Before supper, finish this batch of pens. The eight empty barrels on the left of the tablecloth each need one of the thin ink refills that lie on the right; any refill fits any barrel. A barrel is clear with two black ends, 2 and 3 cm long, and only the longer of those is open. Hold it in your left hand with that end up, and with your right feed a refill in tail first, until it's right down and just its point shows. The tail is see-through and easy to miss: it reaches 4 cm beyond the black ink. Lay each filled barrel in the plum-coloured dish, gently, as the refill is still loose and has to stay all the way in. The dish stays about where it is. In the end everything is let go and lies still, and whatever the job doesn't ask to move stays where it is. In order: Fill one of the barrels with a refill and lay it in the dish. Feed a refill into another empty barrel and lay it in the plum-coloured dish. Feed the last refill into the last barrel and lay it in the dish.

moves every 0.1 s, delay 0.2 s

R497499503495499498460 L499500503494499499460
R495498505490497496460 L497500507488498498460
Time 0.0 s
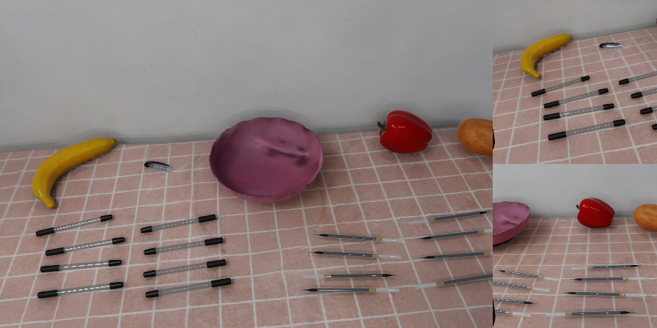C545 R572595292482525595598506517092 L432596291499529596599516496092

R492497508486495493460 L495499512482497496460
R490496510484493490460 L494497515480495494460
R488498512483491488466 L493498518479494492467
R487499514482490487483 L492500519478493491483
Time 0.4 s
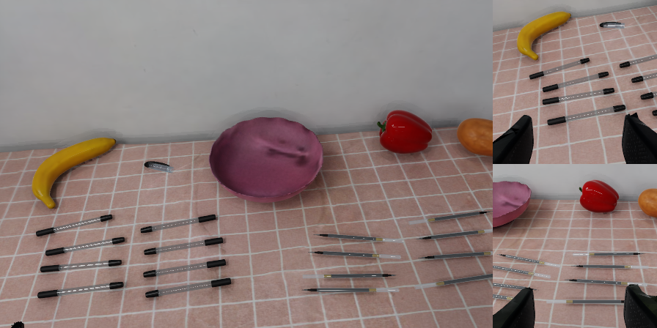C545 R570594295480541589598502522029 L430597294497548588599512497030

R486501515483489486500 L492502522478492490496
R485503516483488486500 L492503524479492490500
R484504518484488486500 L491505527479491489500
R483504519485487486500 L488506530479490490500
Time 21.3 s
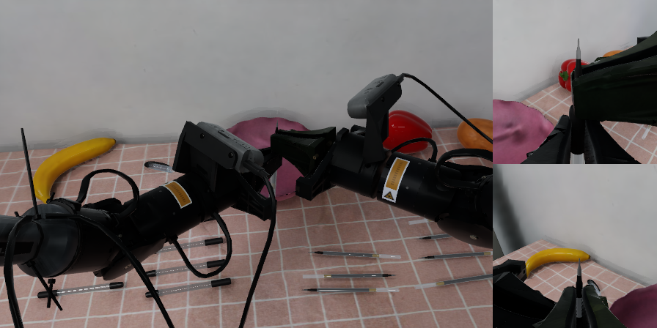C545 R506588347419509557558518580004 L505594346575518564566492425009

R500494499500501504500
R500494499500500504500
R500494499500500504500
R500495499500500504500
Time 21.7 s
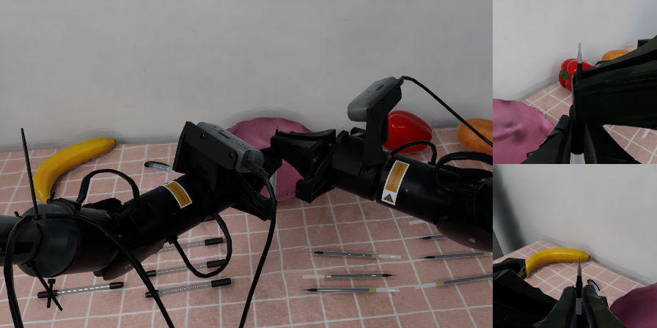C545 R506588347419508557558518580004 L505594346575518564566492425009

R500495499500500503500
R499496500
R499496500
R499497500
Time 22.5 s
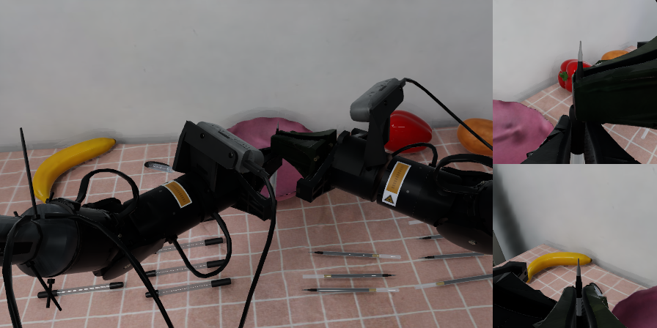C545 R506587346419506558558520579004 L505594345575518564566492425009

hold
R500498500
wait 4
R499499500501500500514
R500499500501500500514
R500500500500500500508
hold
hold
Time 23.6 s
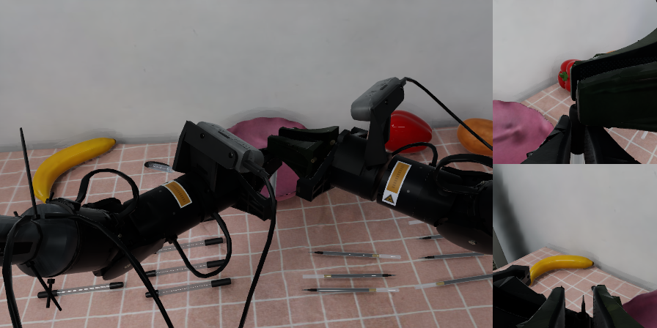C545 R506586346418505557557520580017 L505594345575518564566492425009

hold
R505501497
R510501494
R515502491500503495500
R518503489501505491500
R518506489503507485500 L500502501503499506500
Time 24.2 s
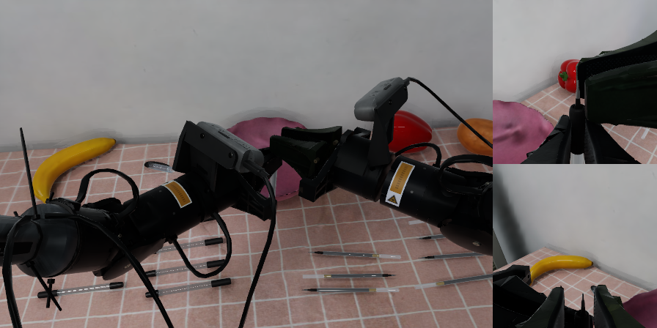C545 R508586345419505558558520579017 L505594345575518564566492425009

R518510492504508481500 L500504502505499512500
R518513493503508479500 L500506504508498519500
R518514492503507478500 L502504504509498522500
R519516491502507477500 L503502505510499524500
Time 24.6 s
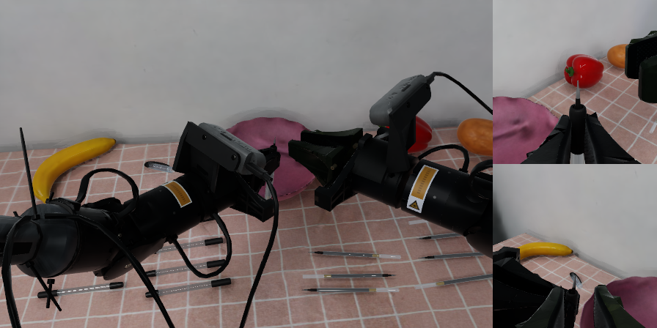C545 R514586342426517566567502574017 L504596346571524566567503426009

R520517491501506477500 L502502505509500524500
R521519491500505477500 L502503506509501525500
R521520491499505477500 L503504507508501525500
R522521490498504476500 L504505508507502526500
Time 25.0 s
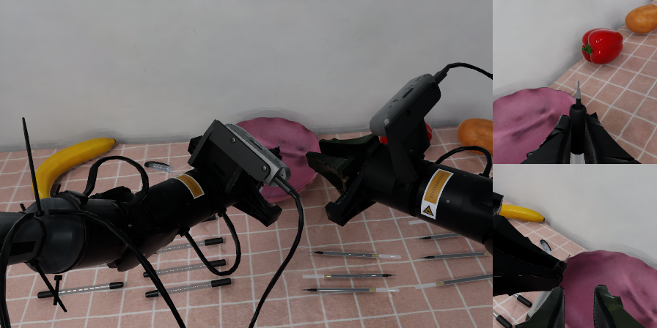C545 R519588340435530570570486570017 L504598348564534569564525428009

R523522489497503476500 L504506509505502526500
R524523489495502476500 L504509510504503526500
R524524489495502476500 L504513510503504526500
R524524489494501477500 L504517510501506526500
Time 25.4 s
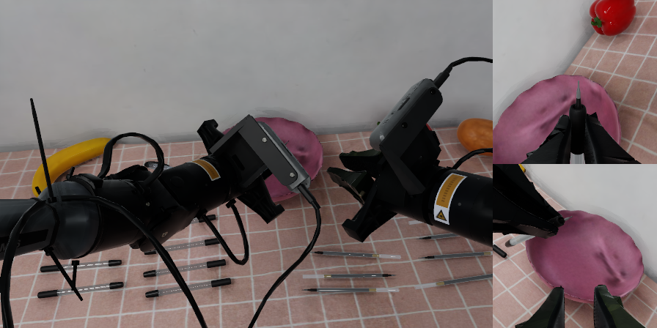C545 R526593337447545572566469568017 L504598352554545571553547429009

R524523489493500477500 L504519510499507526500
R523522489491499478500 L505519511498508526500
R523521490491498478500 L505519512498509527500
R522519491490496478500 L505519512496511526500
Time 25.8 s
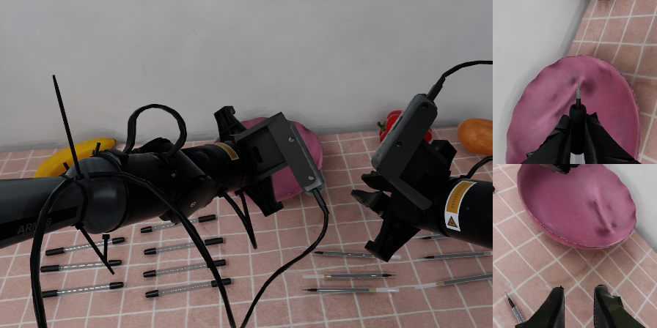C545 R533600334461562568559460570017 L505602356544558568534560427009

R522518491489496479500 L505520511495512525500
R520519490487496481500 L506521510494513523500
R521521491486497482500 L505522511493514523500
R522523491484496482500 L505522511492516521500
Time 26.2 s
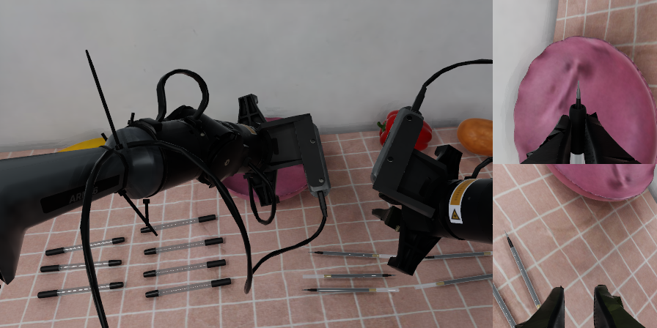C545 R539604331473576560544455577017 L506607361535571562508563423009

R522523491483496483500 L503522511491517520500
R520522491482495484500 L502522511491519518500
R519521491481494485500 L501522511491520517500
R518520491480494486500 L501523511492521515500
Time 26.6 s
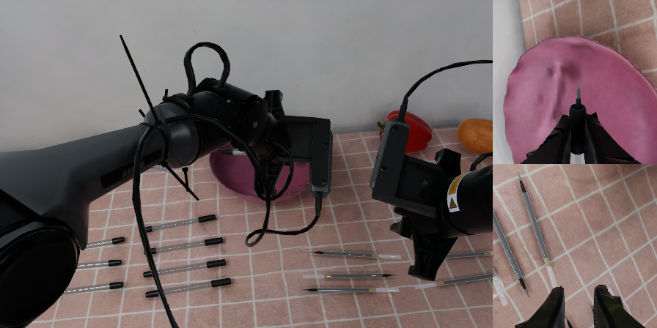C545 R544610329485588545533461586017 L509613366529582550481556419009

R517519491480493488500 L502525510492522514500
R515518491480493490500 L502526510493522511500
R513515492482494492500 L501526508494521509500
R511513492484495493500 L501523505495518506500
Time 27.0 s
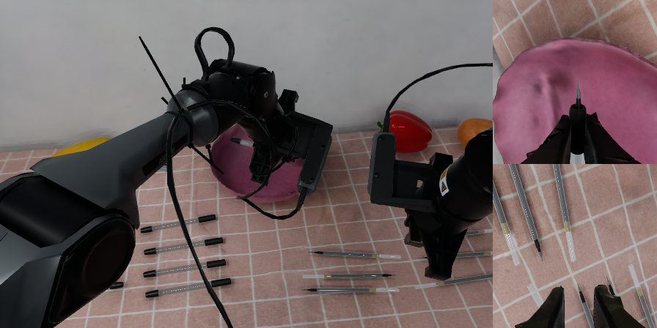C545 R548615328494596527521475594017 L511620372527589537455546423009

R509511492486496495500 L500520502496513505500
R508509493487496496500 L499517500497509503500
R507508494489497497500 L499514499498506503500
R506507494490497498500 L499513499498505502500
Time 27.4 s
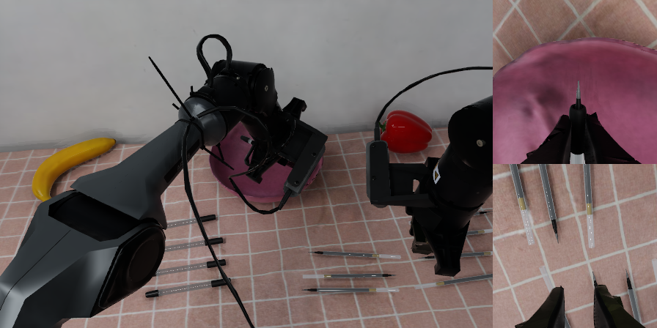C545 R550617327498599513515487598017 L511626374529591530442542430009

R506507494490497498500 L499512499498504502500
R506506494491498498500 L499510499498504502500
R506508494491498498500 L498510498498503502500
R506509494491498498500 L498509497498502502500
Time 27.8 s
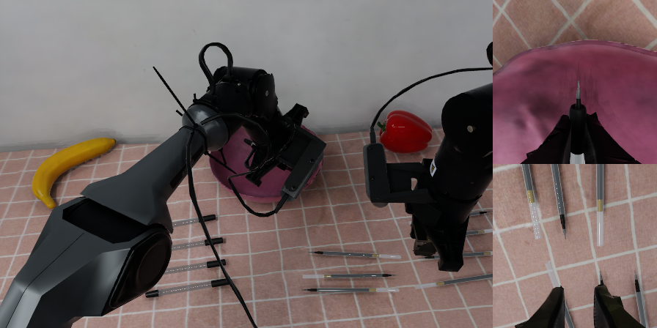C545 R551619327499600506511494599017 L512629375529591529439541432009

R505507494492498498500 L497507497
R505505494494499498500 L497506497
R504503495496500498500 L498506497
R504503495497500499500 L498506497
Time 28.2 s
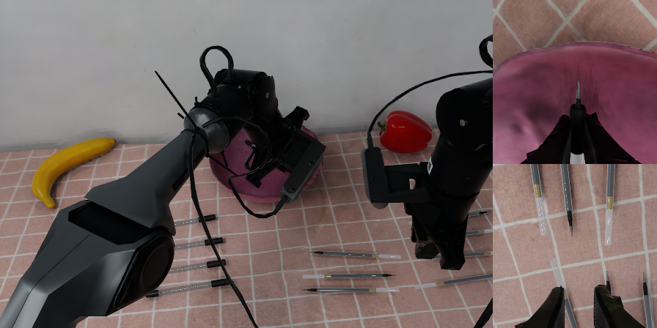C545 R551620327499600501509499600017 L512630375529591528438541433009

R504503496497500499500 L497506497
R504503496497500499500 L497505497
R503503496497500499500 L498505497
R502502497 L498505497
R501501498 L499504498
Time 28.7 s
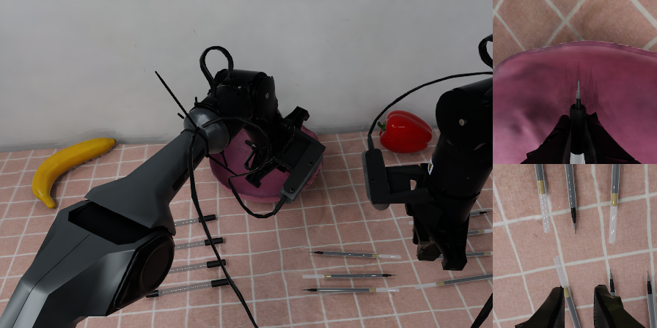C545 R552620326500600499509501600017 L512630375529591528438540433009

L499502499
hold
L500497501
L501496502
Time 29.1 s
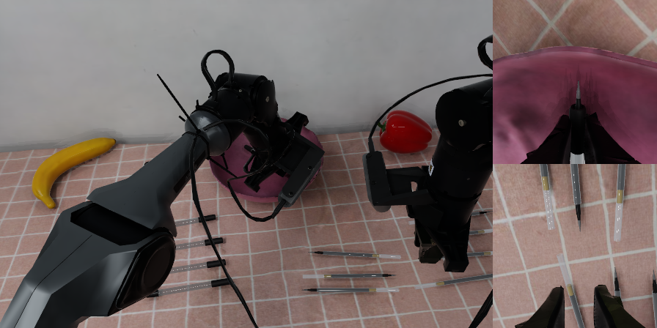C545 R552621326500600498509502600017 L511632374528593526437538432009

L501496502
L501496502
L500497501
L500498501
hold
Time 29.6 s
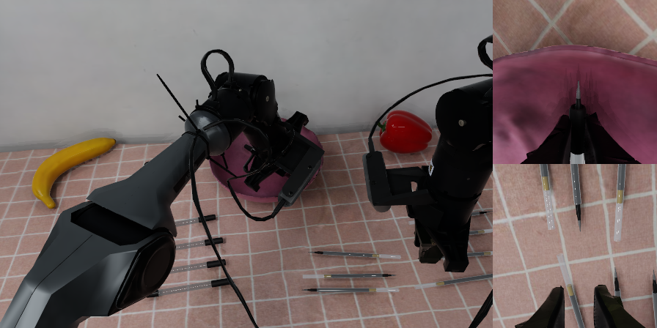C545 R552621326500600498509502600017 L511632374528592526437538432009

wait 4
L500499500500500499514
L500499500500500499511
L500499500500500500506
hold
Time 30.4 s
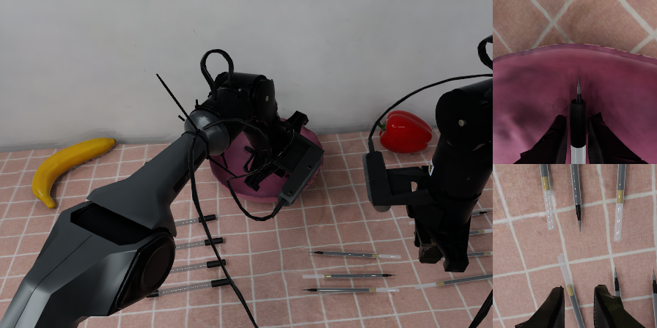C545 R552621326500600498509502600017 L511632375529592527437539433019

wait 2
L499493498
L498486497
R495493502502501500500 L488477493498496500500
R490486504503501501500 L478469491497491500500
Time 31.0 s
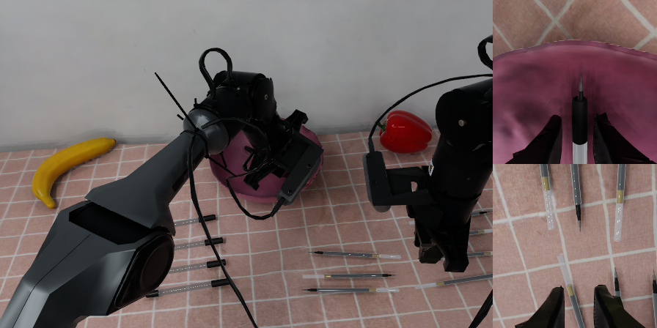C545 R552621326500600498509502600017 L511631374528592526437538432019

R490486504503501501500 L480476494498491500500
R484488507503500501500 L473485494497489501500
R478491509503500501500 L466492491495488502500
R473494511 L459494488493486503500
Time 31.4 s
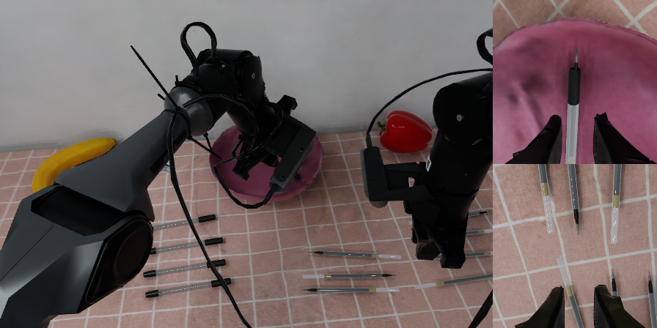C545 R550618326500600499510501600017 L505621371527593526443537427019

R480497508 L470495493495489502500
R480500507501499500500 L469495492496489502500
R478502508 L465497488495488503500
R475503510 L459498486494487503500
